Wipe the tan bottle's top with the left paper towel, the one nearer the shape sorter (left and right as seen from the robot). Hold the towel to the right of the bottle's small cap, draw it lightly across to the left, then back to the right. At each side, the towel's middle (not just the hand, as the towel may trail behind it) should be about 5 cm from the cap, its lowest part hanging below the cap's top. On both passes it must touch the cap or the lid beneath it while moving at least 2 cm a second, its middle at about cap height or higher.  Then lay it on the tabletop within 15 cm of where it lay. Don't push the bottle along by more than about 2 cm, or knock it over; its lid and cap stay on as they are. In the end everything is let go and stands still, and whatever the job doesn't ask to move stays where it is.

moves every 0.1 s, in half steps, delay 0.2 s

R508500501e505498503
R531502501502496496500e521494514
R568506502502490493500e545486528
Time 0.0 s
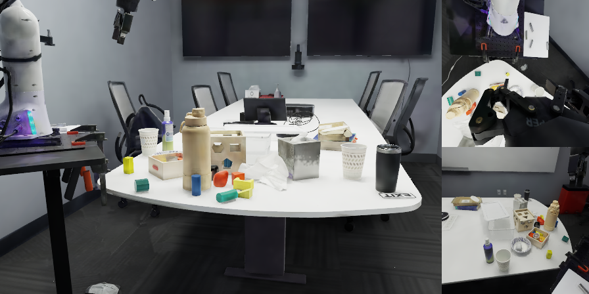C512 R409488612467594507460479589088e325397560

R614510502504482489500e580480546
R660520496504476486500e616478564
R701534489503470485500e652480576
R730554481502464483500e683492583
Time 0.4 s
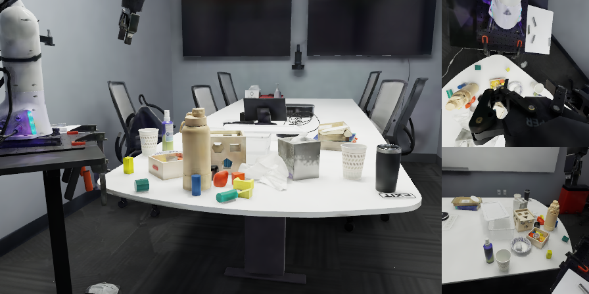C512 R417489613471595508455479587088e330396563

R752574474501458482500e707508581
R765596464499452483500e725530575
R695576473497464490500e672530553
R698590463497462490500e674548543
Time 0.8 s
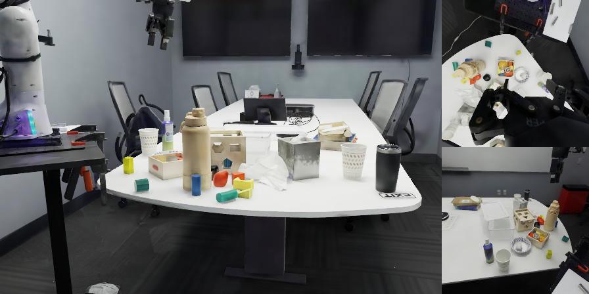C512 R448495610481598508439482577088e350395572

R708604450498458484500e677568531
R726626434498452481500e686590519
R670600447497464487500e642574512
R663616442499462488500e642590502
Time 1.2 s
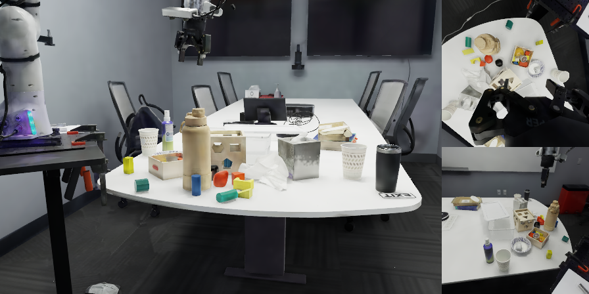C512 R477510604487599504424487564088e375401578

R661624439499460486500e636602495
R662632428498456484500e633614487
R650638422497460487500e625620480
R628630430499464488500e607616477
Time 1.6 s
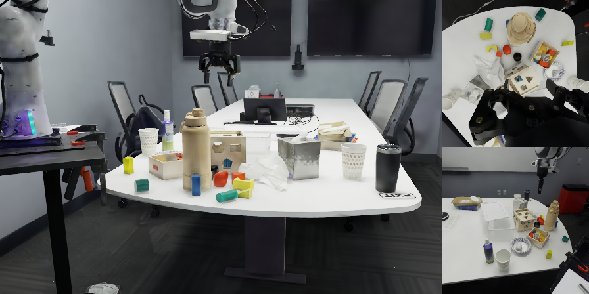C512 R499528594493600502413492549088e395413579

R602606445499470488500e582600478
R577568465498478491500e556572484
R552530485498486494500e531542491
R536504497499490496500
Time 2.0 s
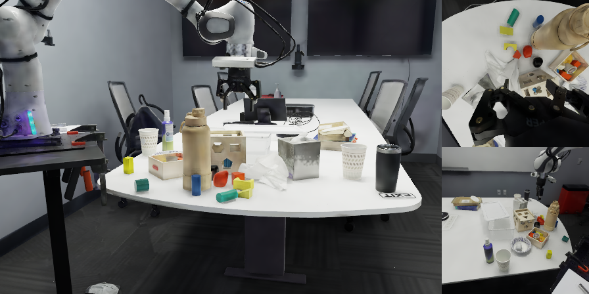C512 R515548583497600501406497534088e410427577

R524490501499494496500
R517488499499496496500
R513492497
R509494495
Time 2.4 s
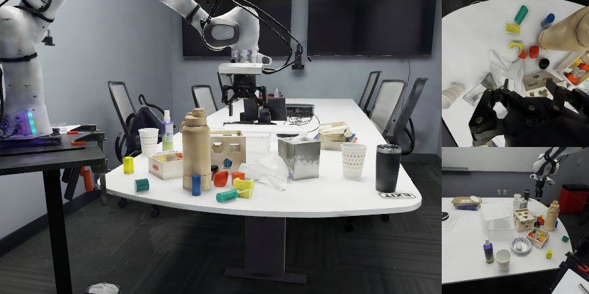C512 R519552583498600501405498531088e413432576

R508496497
R506498498
hold
hold
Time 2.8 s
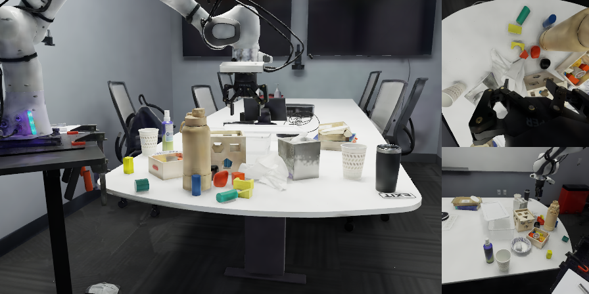C512 R520551582499600500405499530088e413432576

hold
hold
R500530497501500502495
R499558496500500503495
R501584494500500503490
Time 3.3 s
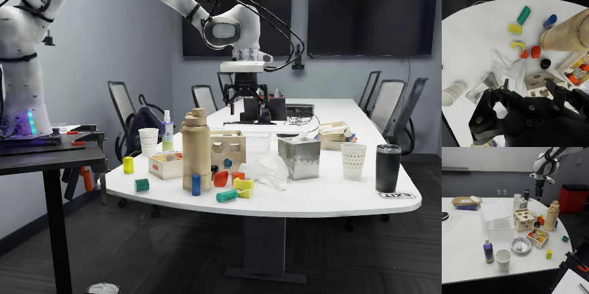C512 R520551582500600500404500530087e413432576

R502598493501500504494
R505598493
R508596494501502504492
R508594494500502503491
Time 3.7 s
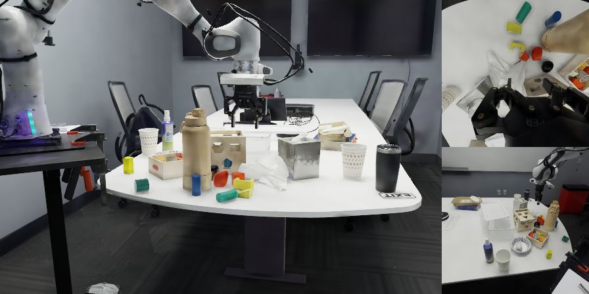C512 R519562581497600500404498529077e416438575

R509586495500502503494
R510586497
R510584497500502503500
R510584497
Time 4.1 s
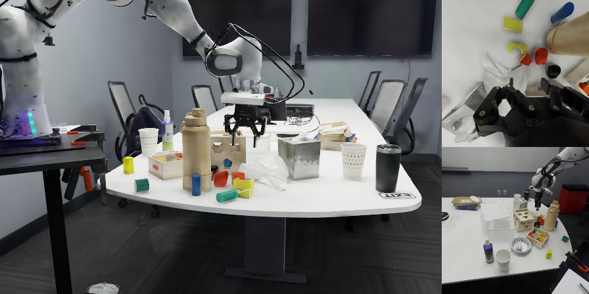C512 R518576580495600500405495530068e421447575

R512582496
R513560497
R512552499
R510544500
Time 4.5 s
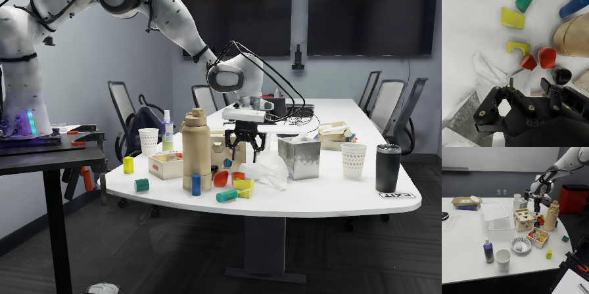C512 R518589580494600500405494530068e423456575

R510538500
R507534499
R507530499
R507526499
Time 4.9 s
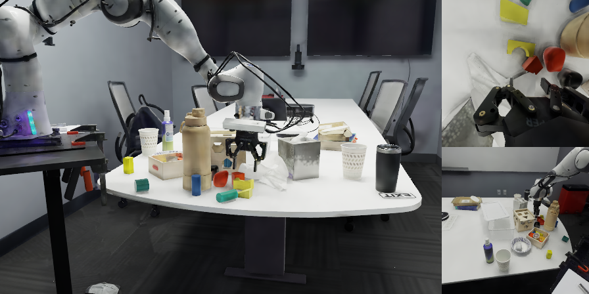C512 R519596580494600500405494530068e425463575

R507522499
R507520499
R506520501
R504520499
